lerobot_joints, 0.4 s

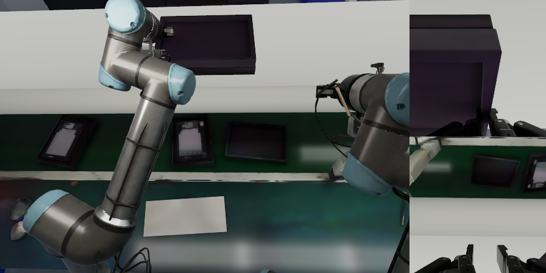R joints 68 -108 74 -98 -75 -16, 480 -280 688, 71 0 -71, 0 100 0, 34. L joints 64 -74 41 -99 -72 -19, 716 198 680, 70 1 -71, 0 100 0, 11. Camera 2 3 1223, 53 6 -84, 3 -100 -5
{"right_j1.pos": 68.1, "right_j2.pos": -108.4, "right_j3.pos": 73.8, "right_j4.pos": -98.1, "right_j5.pos": -74.8, "right_j6.pos": -15.8, "right_grip.pos": 39, "left_j1.pos": 64.1, "left_j2.pos": -73.9, "left_j3.pos": 40.8, "left_j4.pos": -98.7, "left_j5.pos": -72.1, "left_j6.pos": -18.9, "left_grip.pos": 13}

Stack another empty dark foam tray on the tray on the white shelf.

{"right_j1.pos": 68.1, "right_j2.pos": -108.4, "right_j3.pos": 73.8, "right_j4.pos": -98.1, "right_j5.pos": -74.8, "right_j6.pos": -15.8, "right_grip.pos": 39, "left_j1.pos": 64.1, "left_j2.pos": -74.0, "left_j3.pos": 41.1, "left_j4.pos": -98.9, "left_j5.pos": -72.2, "left_j6.pos": -18.8, "left_grip.pos": 0}
